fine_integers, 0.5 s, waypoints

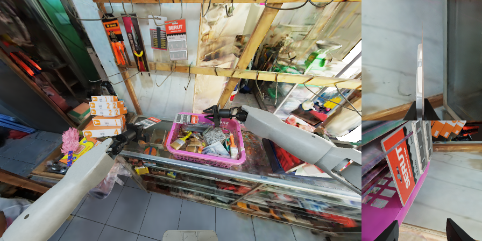R 701 -89 184, 36 87 -34, 18 29 94, 43. L 620 298 165, 88 -33 -35, -32 13 -94, 6. Base. Head 0 46. Camera 158 61 679, 70 1 -71, 0 -100 -1
70143,-8895,18413,5432,23608,16749,4295,61953,29822,16491,-12197,17748,-12309,619,0,0,0,0,7955

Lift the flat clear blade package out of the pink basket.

70741,-7240,16575,6014,24887,15258,4408,64680,27929,12855,-13598,17361,-10885,0,-4,2,1,0,7951
